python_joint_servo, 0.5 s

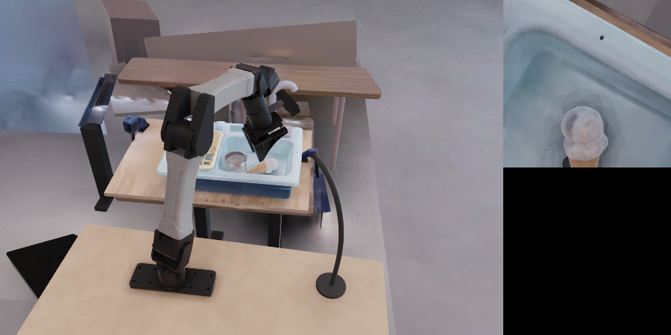R joints -23 110 101 -66 11 36, 356 -159 107, 16 -28 -95, -87 -50 0, 47. Camera -636 -273 864, 77 10 -63, 13 -99 0
arm.servo_j([-0.403, 1.921, 1.758, -1.147, 0.191, 0.621])
arm.gripper.move(0.047)

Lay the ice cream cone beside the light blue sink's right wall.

arm.servo_j([-0.418, 1.944, 1.557, -0.890, 0.149, 0.548])
arm.gripper.move(0.048)
